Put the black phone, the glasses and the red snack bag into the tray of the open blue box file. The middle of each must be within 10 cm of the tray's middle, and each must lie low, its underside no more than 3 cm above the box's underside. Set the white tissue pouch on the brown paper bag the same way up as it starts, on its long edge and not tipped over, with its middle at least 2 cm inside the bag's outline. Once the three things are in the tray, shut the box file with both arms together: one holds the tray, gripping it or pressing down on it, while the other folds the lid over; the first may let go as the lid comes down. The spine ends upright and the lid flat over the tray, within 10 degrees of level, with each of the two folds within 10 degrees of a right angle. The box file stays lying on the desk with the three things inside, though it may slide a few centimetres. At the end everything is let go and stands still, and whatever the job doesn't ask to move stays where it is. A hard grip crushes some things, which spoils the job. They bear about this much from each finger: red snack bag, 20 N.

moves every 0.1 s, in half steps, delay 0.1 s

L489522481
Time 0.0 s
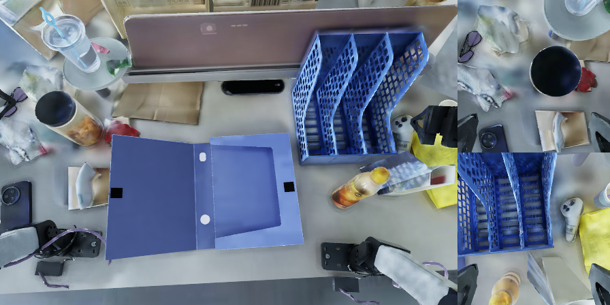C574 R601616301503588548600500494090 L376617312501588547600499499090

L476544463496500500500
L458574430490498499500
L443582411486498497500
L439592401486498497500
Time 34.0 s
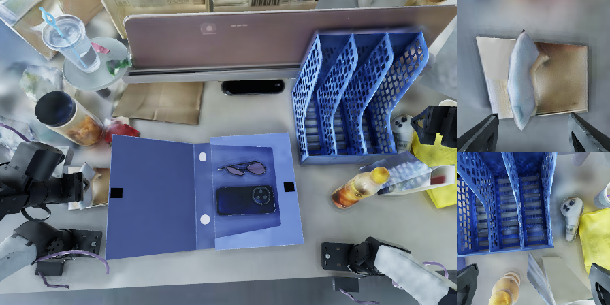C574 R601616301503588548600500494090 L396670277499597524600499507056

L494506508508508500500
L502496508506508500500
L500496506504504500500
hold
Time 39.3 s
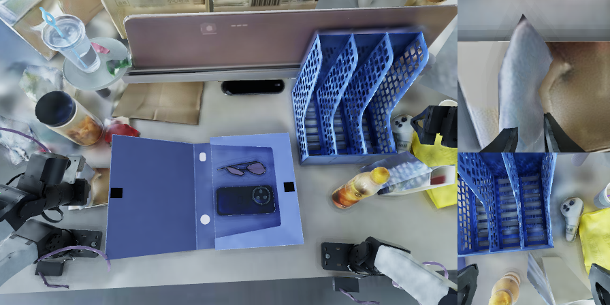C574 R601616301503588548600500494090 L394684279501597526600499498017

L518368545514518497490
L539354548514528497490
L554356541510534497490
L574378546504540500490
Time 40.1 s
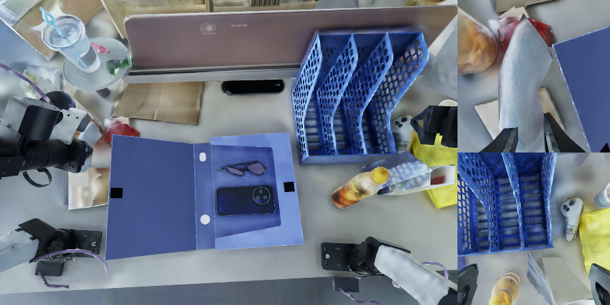C574 R601616301503588548600500494090 L412650299512594532595499469017

L613476600498550504490
L619502596498552504490
L623518596498550502490
L623536588500550502490
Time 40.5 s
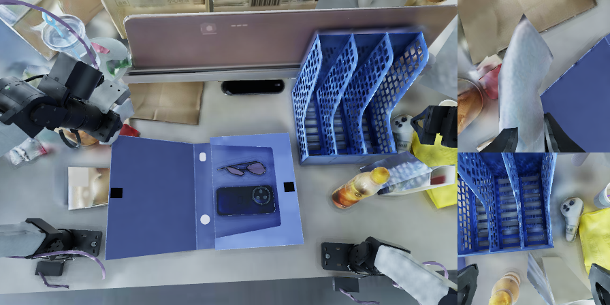C574 R601616301503588548600500494090 L430650315515596524585500447017

L623548586500548500490
L612568580502546498490
L606582577502542496490
L590598565504538496490
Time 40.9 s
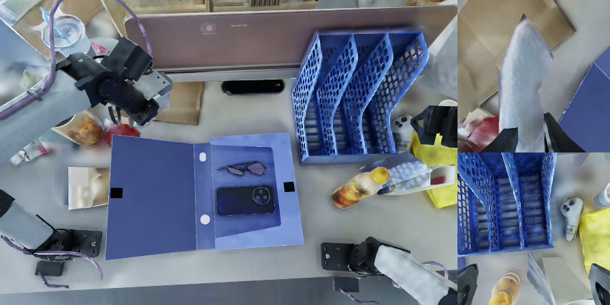C574 R601616301503588548600500494090 L449664329517597516570500428017

L581606560506534494490
L562592545508526494490
L550574537510516491490
L540540530510510491490
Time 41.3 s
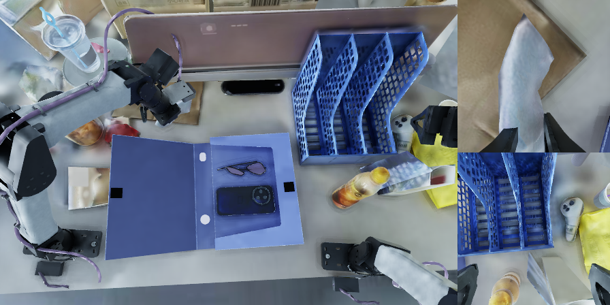C574 R601616301503588548600500494090 L456681334517598512561499421017

L531522522510506491490
L521514511506506494490
L516510505502504496490
L512508501
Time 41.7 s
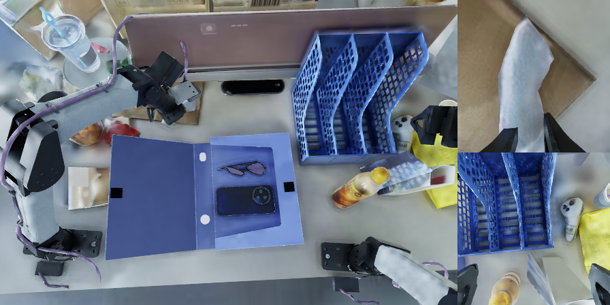C574 R601616301503588548600500494090 L459685338520597516559501419017

L510508499
L510506499
L510506499
L510504499
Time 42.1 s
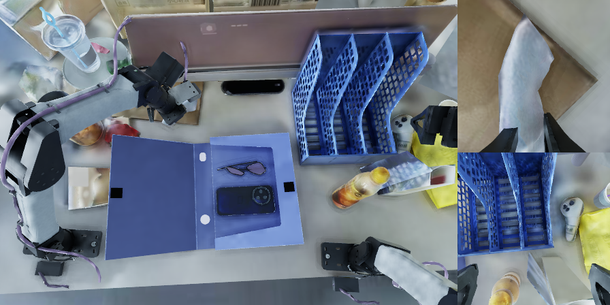C574 R601616301503588548600500494090 L459685338520597516559501419017

L510504499
L510504499
L510504499
L510504499
L510504499
L508500502
L506496504
L506496504
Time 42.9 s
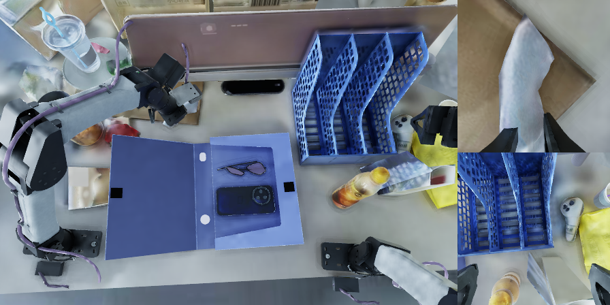C574 R601616301503588548600500494090 L459687337521597514558500419017

L504496506
L504496506
L504494506
L504496506
L504494506
L504496506
L504494506
L504494506
L504494506
L504496506
L504496506502500498540
L504496504502500498540
L504496504502500498527
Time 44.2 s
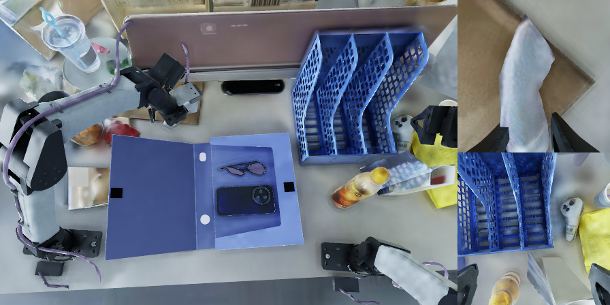C574 R601616301503588548600500494090 L460686337521597514558500419054

L502496504
L502496502
L500496502
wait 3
L496470498
L494444494500502500500
L477398479500512504500
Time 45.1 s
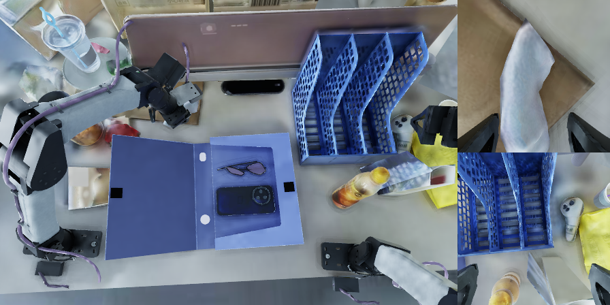C574 R601616301503588548600500494090 L460686337521597514558499418055

L464356466502522506500
L439336445502532508500
L420338430503538512500
L384374426499544518500
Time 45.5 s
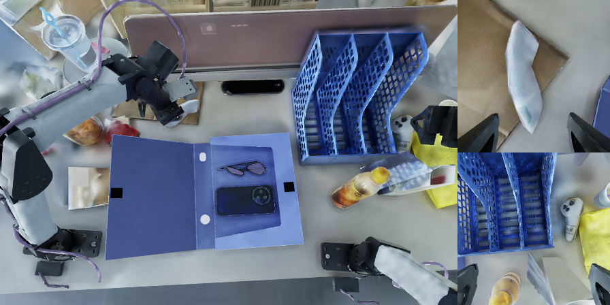C574 R601616301503588548600500494090 L457669333521597513548502412055

L354408429493546524500
L330446433489550529500
L322466431488552531500
L341498438489550529500
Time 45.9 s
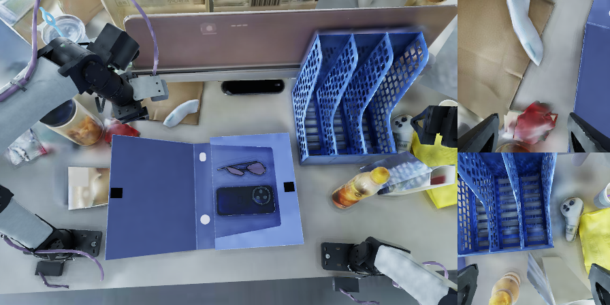C574 R601616301503588548600500494090 L434654325514599509526505404055

L363520449491548524500
L398556465493544520500
L421578480495540518500
L446586495501534514500
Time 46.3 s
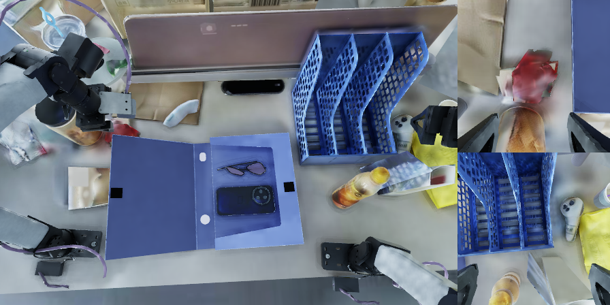C574 R601616301503588548600500494090 L418660320506600501508501400055

L460584508505528510500
L473578515504520508500
L477578517502512506500
L481572515502506506500
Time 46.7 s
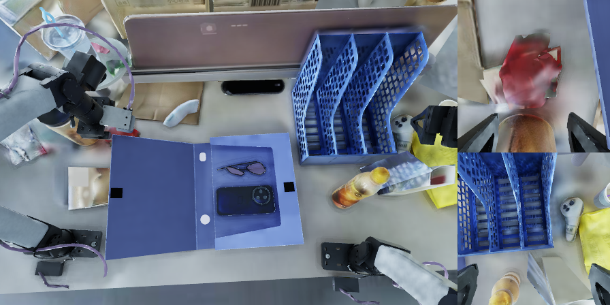C574 R601616301503588548600500494090 L413674320502600500494500400055

L483566513
L486544509
L492526502
L492512496
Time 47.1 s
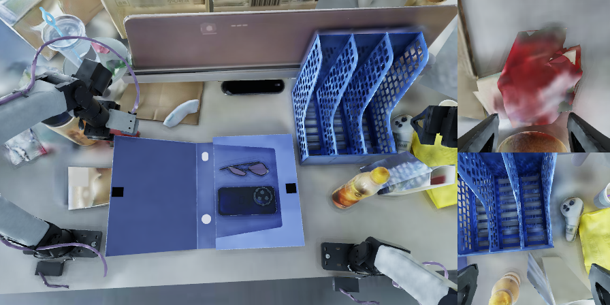C574 R601616301503588548600500494090 L412681322501600502492502400055

L490508493
L489508489
L489508487
L489508487494498502500
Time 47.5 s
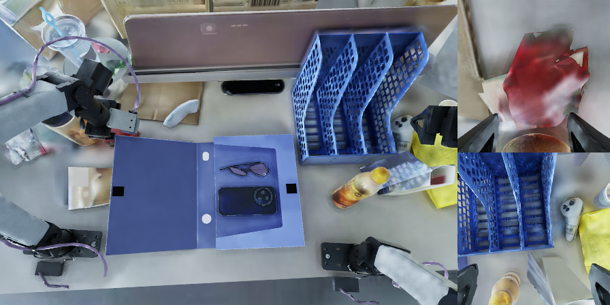C574 R601616301503588548600500494090 L412682323501600503492503400055

L489508487494498502500
L489508485494498502500
L489508485494498502500
L489508485494498502500
L489508485494498502500
L489508485494498502500
L489506487494498502500
L491504490
L494502492
L494502492
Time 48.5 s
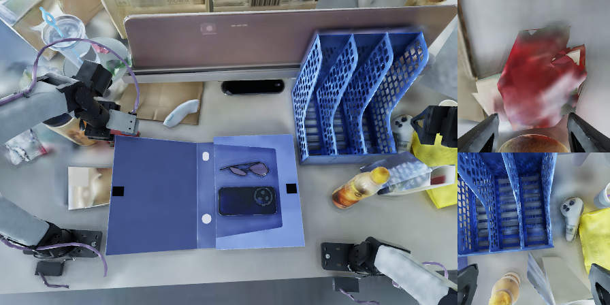C574 R601616301503588548600500494090 L411682322501600502492502400055

L494502492
L496502494
L496500494
L496500494
L496500494
L496500494
L496500494
L496500494
L496500494
L498500496
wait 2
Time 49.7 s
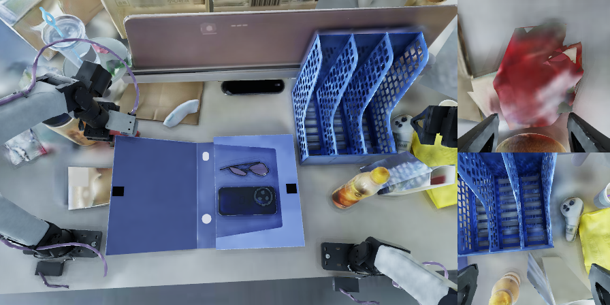C574 R601616301503588548600500494090 L411682322501600501492501400055

hold
L506518498500500492519
L512534495499498482519
L516542497499498476510
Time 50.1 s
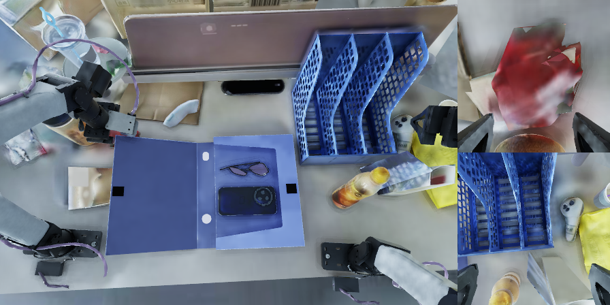C574 R601616301503588548600500494090 L410684321502600500493500400073

L520538503501500476500
L525526513505500478500
L525524513505502480500
L522520509505502484500
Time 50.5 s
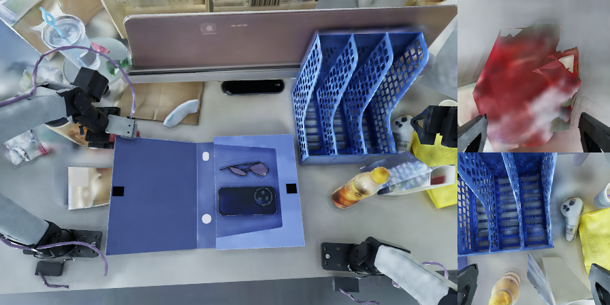C574 R601616301503588548600500494090 L411689320510599498495499400073

L516510507503502488500
L514508507503502490500
L512508505504502492500
L512508503504502494500
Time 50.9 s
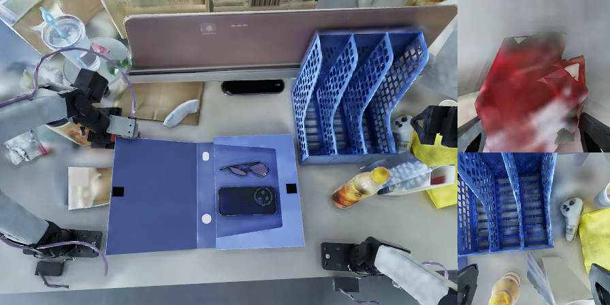C574 R601616301503588548600500494090 L412690320513599499495499400073

L510508503502502494500
L510508503502502494500
L510506503502502494500
L510508503502502494495
L510508503502502494495
L510508501502502494494
